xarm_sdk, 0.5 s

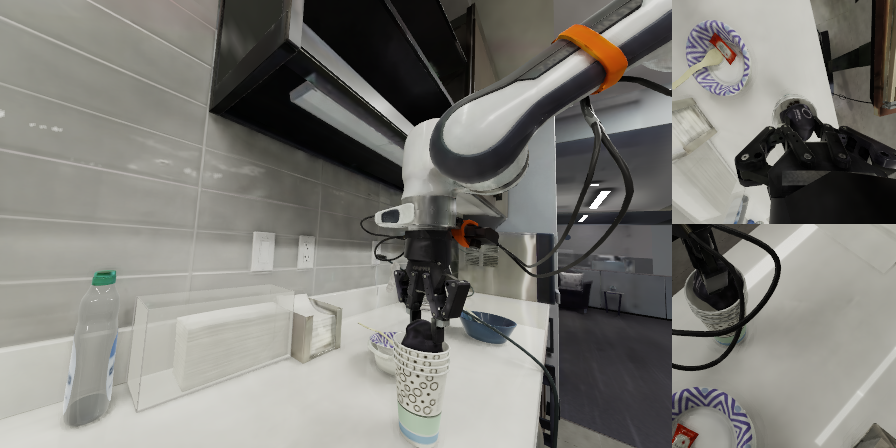R 517 72 164, -1 0 -100, -97 25 1, 44. Camera 316 453 299, 76 -65 8, -65 -75 6
arm.set_servo_cartesian([516.7, 72.4, 164.4, 179.7, -0.3, -104.6])
arm.set_gripper_position(415)

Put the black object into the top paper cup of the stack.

arm.set_servo_cartesian([512.6, 66.7, 162.2, 179.9, 0.0, -104.1])
arm.set_gripper_position(50)
